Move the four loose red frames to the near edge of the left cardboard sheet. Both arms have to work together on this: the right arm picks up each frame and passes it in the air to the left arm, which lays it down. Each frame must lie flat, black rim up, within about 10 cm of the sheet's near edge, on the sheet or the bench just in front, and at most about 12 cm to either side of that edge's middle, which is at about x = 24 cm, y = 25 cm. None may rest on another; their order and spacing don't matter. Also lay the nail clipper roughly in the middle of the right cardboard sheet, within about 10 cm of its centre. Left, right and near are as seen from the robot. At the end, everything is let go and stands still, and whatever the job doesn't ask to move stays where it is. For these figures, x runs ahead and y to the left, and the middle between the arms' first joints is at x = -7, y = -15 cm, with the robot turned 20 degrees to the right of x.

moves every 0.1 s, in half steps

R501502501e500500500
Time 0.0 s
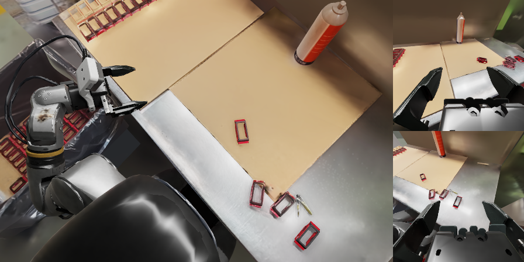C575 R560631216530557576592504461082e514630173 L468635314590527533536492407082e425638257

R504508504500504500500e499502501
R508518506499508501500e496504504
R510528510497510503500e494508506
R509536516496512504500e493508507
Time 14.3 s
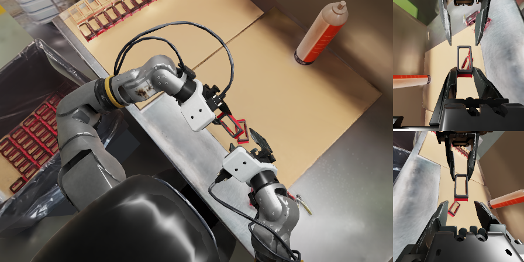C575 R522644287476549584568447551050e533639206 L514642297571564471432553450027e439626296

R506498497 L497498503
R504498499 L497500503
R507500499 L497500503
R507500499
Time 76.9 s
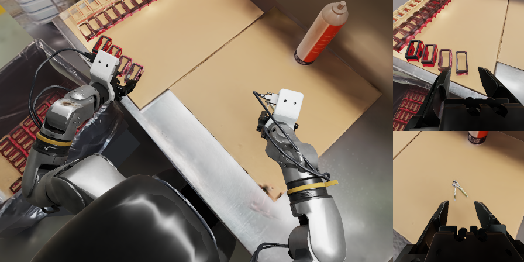C575 R547664305517580558596501472049e545613236 L453662332535565567590499455049e422634262

hold
hold
hold
hold
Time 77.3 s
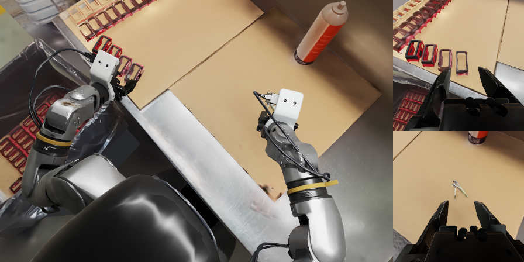C575 R547664305517580558596501472049e545613236 L453662332535565567590499455049e422634262

hold
hold
hold
hold
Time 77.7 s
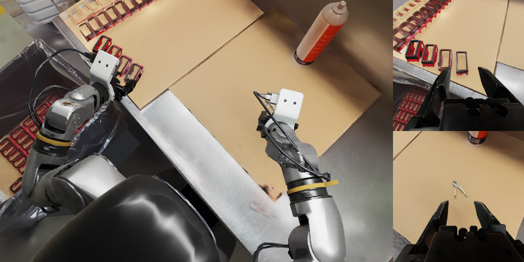C575 R547664305517580558596501471049e545613236 L453662332535565567590499455049e422634262

hold
hold
hold
hold
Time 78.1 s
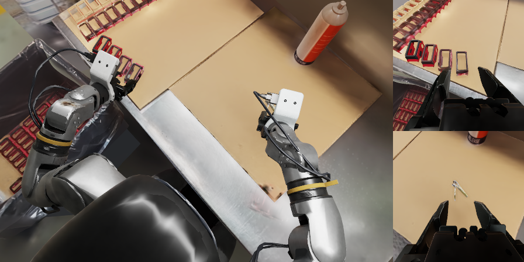C575 R547664305517580558596501471049e545613236 L453662332535565567590499455049e422634262

done
